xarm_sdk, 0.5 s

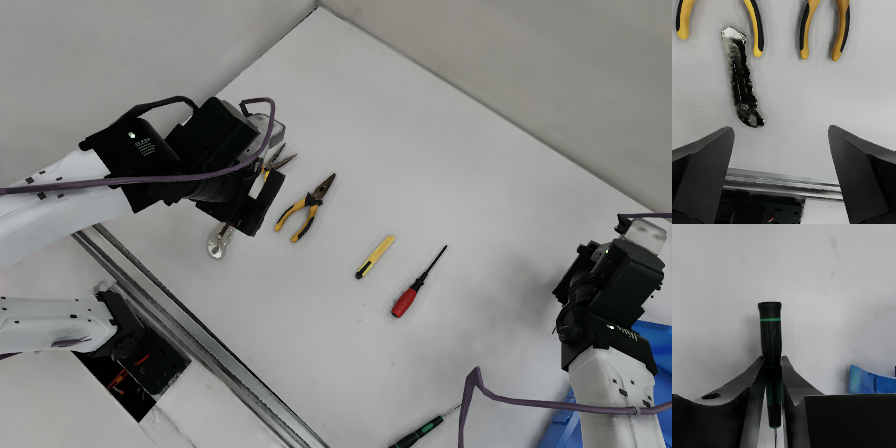R 543 -217 62, 75 -2 -66, 7 -99 11, 13. L 268 275 138, 40 7 -91, 15 -99 -1, 78. Camera 155 -24 759, 28 24 -93, 63 -77 -1
right.set_servo_cartesian([542.9, -216.7, 62.4, 170.7, -48.0, 11.2])
right.set_gripper_position(128)
left.set_servo_cartesian([268.4, 274.8, 138.3, -179.2, -24.1, 8.0])
left.set_gripper_position(747)

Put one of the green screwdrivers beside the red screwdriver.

right.set_servo_cartesian([531.0, -206.9, 67.7, 170.9, -48.1, 18.4])
right.set_gripper_position(0)
left.set_servo_cartesian([268.3, 274.8, 138.3, -179.2, -24.1, 8.0])
left.set_gripper_position(739)
